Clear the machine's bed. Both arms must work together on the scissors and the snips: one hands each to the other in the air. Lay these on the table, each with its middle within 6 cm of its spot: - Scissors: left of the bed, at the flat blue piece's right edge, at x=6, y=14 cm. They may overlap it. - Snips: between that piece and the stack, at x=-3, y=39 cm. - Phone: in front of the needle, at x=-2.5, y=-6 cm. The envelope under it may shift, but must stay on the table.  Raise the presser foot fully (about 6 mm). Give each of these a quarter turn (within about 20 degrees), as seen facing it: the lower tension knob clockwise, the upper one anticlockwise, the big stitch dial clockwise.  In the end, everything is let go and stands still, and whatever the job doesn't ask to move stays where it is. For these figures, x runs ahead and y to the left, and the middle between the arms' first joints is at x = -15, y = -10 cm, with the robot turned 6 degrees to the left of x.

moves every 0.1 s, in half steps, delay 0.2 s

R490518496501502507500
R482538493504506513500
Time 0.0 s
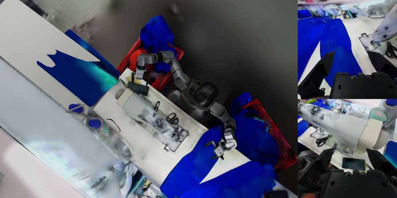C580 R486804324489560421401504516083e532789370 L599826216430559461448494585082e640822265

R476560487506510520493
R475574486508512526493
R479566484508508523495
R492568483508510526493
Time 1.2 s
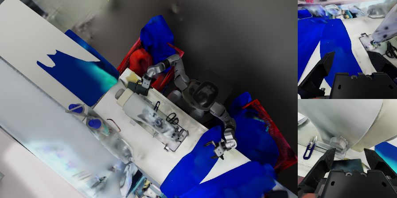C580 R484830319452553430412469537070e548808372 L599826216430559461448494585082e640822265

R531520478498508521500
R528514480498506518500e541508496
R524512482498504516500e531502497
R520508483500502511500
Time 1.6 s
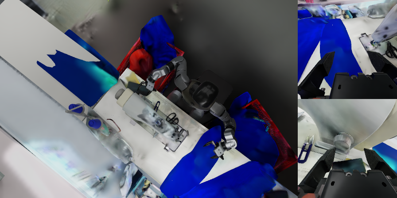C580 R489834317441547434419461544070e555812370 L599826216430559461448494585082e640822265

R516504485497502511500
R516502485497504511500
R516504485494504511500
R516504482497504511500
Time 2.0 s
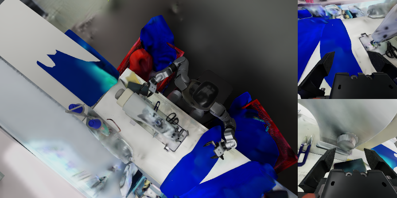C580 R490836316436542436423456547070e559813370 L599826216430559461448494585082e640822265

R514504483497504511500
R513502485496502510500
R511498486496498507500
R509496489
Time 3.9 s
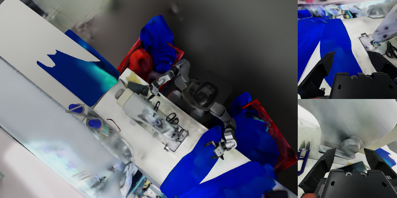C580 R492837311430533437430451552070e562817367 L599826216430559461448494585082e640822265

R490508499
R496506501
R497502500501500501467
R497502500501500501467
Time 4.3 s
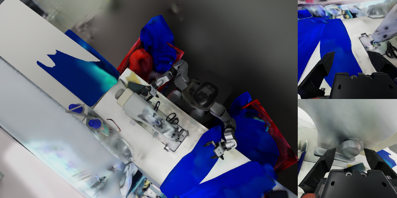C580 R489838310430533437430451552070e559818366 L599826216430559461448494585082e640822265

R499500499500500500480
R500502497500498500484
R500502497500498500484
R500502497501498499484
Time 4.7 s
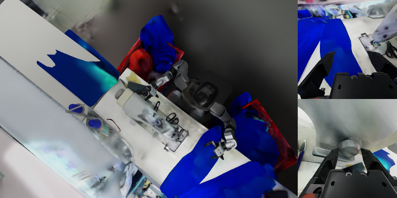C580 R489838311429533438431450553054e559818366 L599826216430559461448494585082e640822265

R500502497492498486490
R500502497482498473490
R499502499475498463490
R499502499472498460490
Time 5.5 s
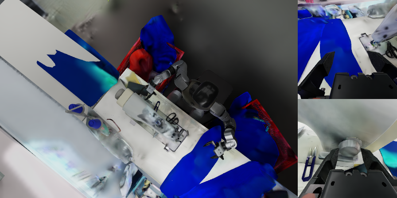C580 R489838311437537431422478559054e557819366 L599826216430559461448494585082e640822265

R500502500475500463490
R499502501472500460490
R499502501471498459490
R500502500471498459490
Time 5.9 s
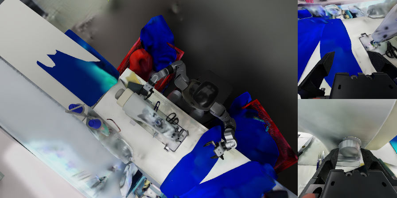C580 R489838311445539426420503560054e554820366 L599826216430559461448494585082e640822265

R500502500480500474490
R500502500490500487490
R499502499497500494514
R499500499497500494513
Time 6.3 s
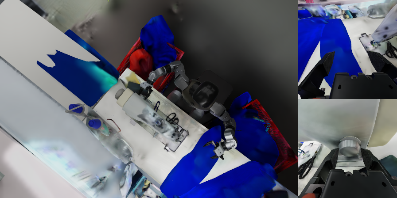C580 R489838311452538420423525558054e551820365 L599826216430559461448494585082e640822265

R499500499497500497510
hold
R497496500
hold
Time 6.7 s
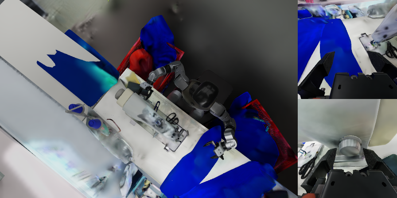C580 R489839310453538420423528558066e551820365 L599826216430559461448494585082e640822265

hold
R500498500510500513500
R500498500520500526500
R501500499527500536500
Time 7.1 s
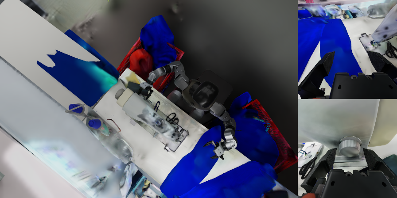C580 R489838310453537420423527558066e551820365 L599826216430559461448494585082e640822265

R504502499528500537500
R504502499528500537500
R504500496527498536500
R504500496525498534500
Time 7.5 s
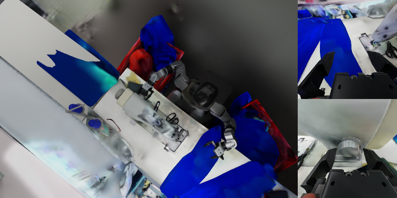C580 R489838311446539426420504560066e554820365 L599826216430559461448494585082e640822265

R504502496524498533500
R504502499527500536500
R504502496528500537500
R504500496529500538500e510488507
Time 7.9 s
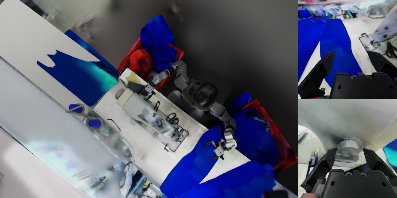C580 R488838311438538431422479559066e556819366 L599826216430559461448494585082e640822265

R506500494528498537500e508488509
R507500496518498524500
R506500494507498513500
R504500496501498504471
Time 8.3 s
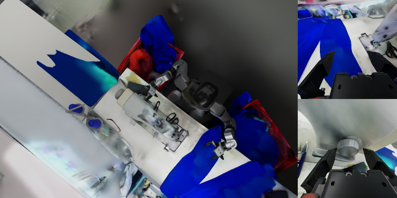C580 R488838311430535437429454554066e558818367 L599826216430559461448494585082e640822265

R504502499501498501471
R503502500501500501483
R503502500501500501483
R503502500503500500483
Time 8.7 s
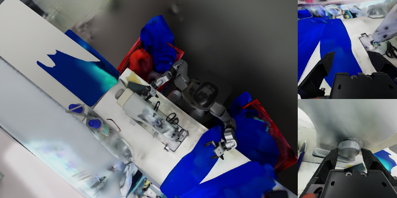C580 R489838310430533437430451552055e558818367 L599826216430559461448494585082e640822265

R501502501492500486490
R501502501482500473490
R501500501473500462490
R501500501472500460490
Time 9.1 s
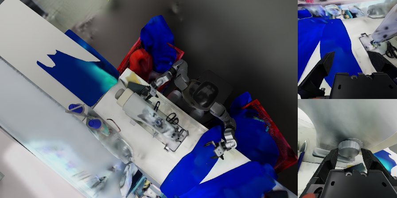C580 R489838310430534437429454553055e558818367 L599826216430559461448494585082e640822265

R500500503473500462490
R500500503473500464490
R500500503475500466490
R500500503475500466490
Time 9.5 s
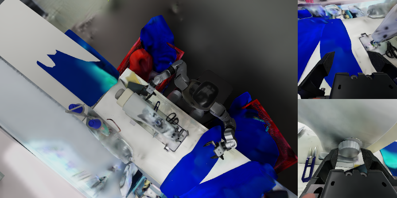C580 R489838310437537432423475558055e556819366 L599826216430559461448494585082e640822265

R500500503475500463490
R500500503472498460490
R500502503472500460490
R500500503472500460490
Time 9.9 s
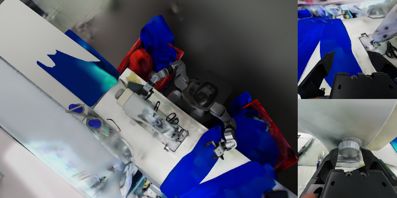C580 R489838310445538426420503560055e554819366 L599826216430559461448494585082e640822265

R500500503482500473490
R500500503490500484490
R501500501497500494490
hold
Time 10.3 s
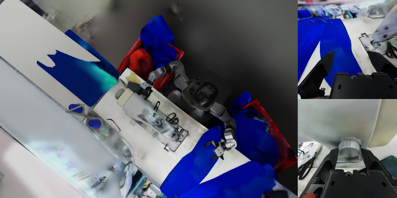C580 R489838310452537421423525558055e551819366 L599826216430559461448494585082e640822265

hold
R501500501499498499528
R501500501499498499528
R499498501497500500521
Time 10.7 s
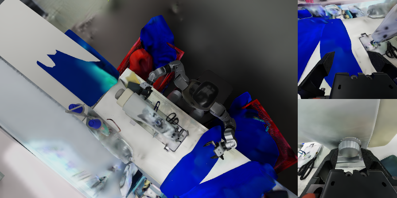C580 R489838310453538420423527558058e551819366 L599826216430559461448494585082e640822265

R497496500
R497496500
hold
hold
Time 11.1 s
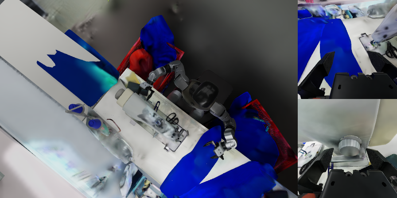C580 R489839310454538420423528558082e551819366 L599826216430559461448494585082e640822265

R514490514503498497500
R528482528506494494500
R551478523513484485500
R561474507517476477500
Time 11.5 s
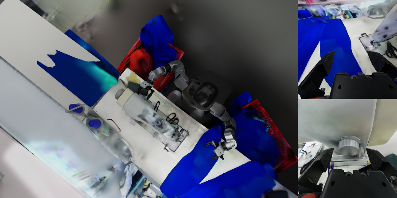C580 R490838312454539420423528558082e551818367 L599826216430559461448494585082e640822265

R569478493520472472500
R571484489521472470500
R574492481521470473500
R575498476521468473500
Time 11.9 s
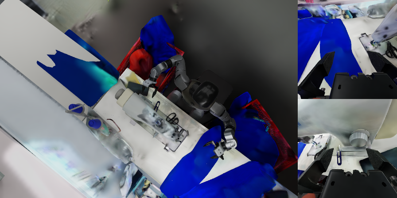C580 R500834314471552420420532550082e551809372 L599826216430559461448494585082e640822265

R572510465520470477500
R570518457520470480500
R554520461514478486500
R547524465511482489500
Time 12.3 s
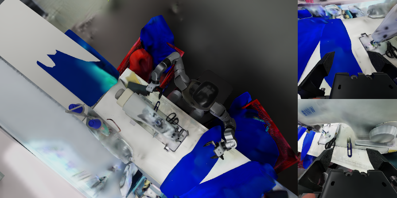C580 R512833309494565424416537539082e544802373 L599826216430559461448494585082e640822265

R538526465509486492500
R538534451507486496500
R540540441506488500500
R540540447506490500500
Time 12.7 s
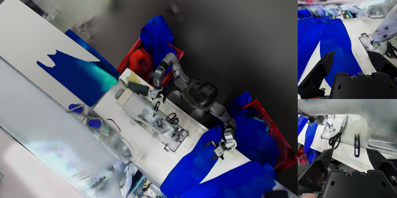C580 R520837302505570429413538531082e536801371 L599826216430559461448494585082e640822265

R534544446504492504500
R531548444501496507500
R527546448501498510500
R524546456503500511500
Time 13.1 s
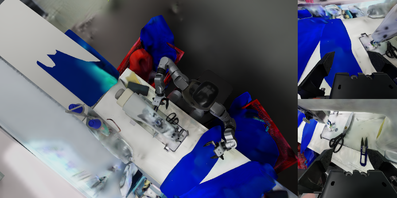C580 R525843291507571429410535526082e528806365 L599826216430559461448494585082e640822265

R521544459501502513500
R519546451497506520500
R513546451497510525500
R509542455497510525500
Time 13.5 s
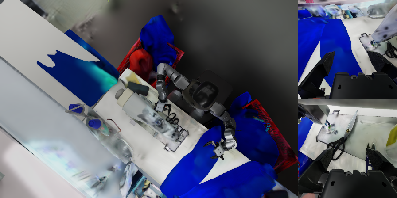C580 R528849281501569428408529526082e526815357 L599826216430559461448494585082e640822265

R509530475500506517500
R504522479498508518500
R504518476496510521500
R506516472493510521500
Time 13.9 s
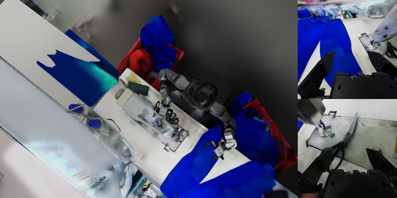C580 R530855275490567427407519531082e529824351 L599826216430559461448494585082e640822265

R504514476494508520500
R504506484496504513500
R506504486496504513500
R506502486496506513500
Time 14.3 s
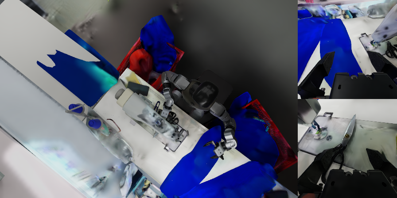C580 R530858271477564427408510538082e534829348 L599826216430559461448494585082e640822265

R507504482494506514500
R507504484496506513500e506510486
R507502484494506514500
R509500483494504511500
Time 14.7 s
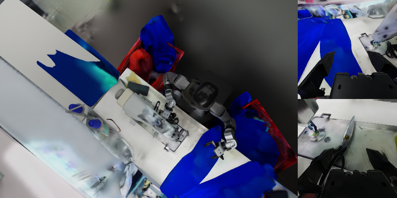C580 R530860269469561427410505542082e537831347 L599826216430559461448494585082e640822265

R510498487494502508500
R509496492
R509494492
R509496494
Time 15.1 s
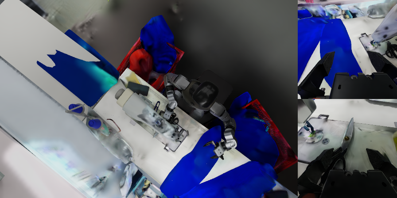C580 R530861268463557427411501546082e538832345 L599826216430559461448494585082e640822265

R510496496
R511496494
R509496494
R504496496
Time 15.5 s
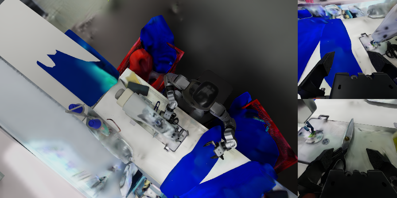C580 R530861268462557427411500546082e538832345 L599826216430559461448494585082e640822265

R503496497
R501496499
hold
hold
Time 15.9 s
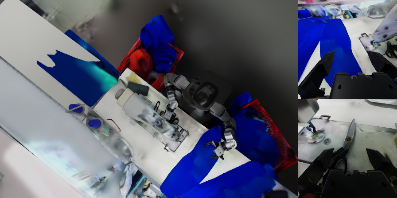C580 R531860267463557426411500545082e538832345 L599826216430559461448494585082e640822265

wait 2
R497508489500496500500
R496514479500492500500
R495520475501492501500
R494520480501492501500
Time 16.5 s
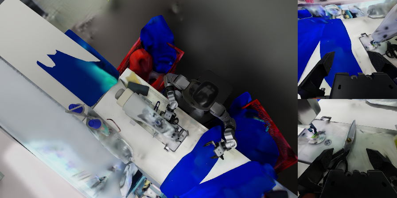C580 R530860266464556425410500544082e538832344 L599826216430559461448494585082e640822265

R497514489
R496512493
R494510491
R494510489
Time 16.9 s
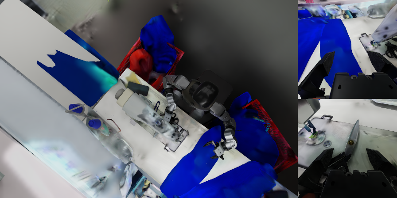C580 R530863262467556424408500540082e536833342 L599826216430559461448494585082e640822265

R496510490500498500500
R496510490
R496508490
R496506493
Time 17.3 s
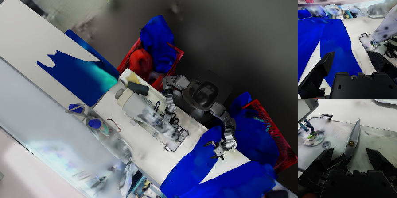C580 R529864261468556424408500539082e536833340 L599826216430559461448494585082e640822265

R497504497
hold
hold
hold
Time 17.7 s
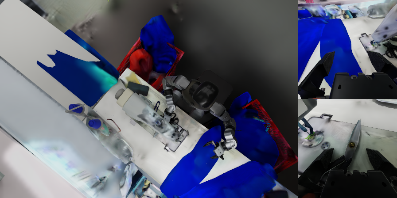C580 R529865260468556423408500539082e536833339 L599826216430559461448494585082e640822265

R499502499500500500460
R499502499500500500460
R499502501501500501460
R499504504501500501460
R500502503500498500463
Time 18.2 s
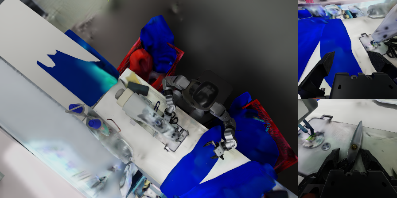C580 R529865259468555423408500539044e536833339 L599826216430559461448494585082e640822265

R501502501500498500477
R500502503500500500476
R500502503500500500476
hold
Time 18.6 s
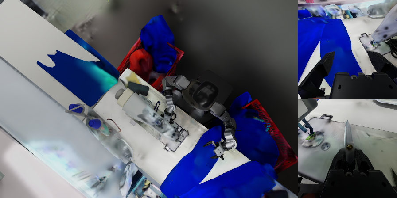C580 R529865259468555423407500538025e535833339 L599826216430559461448494585082e640822265

hold
hold
hold
hold
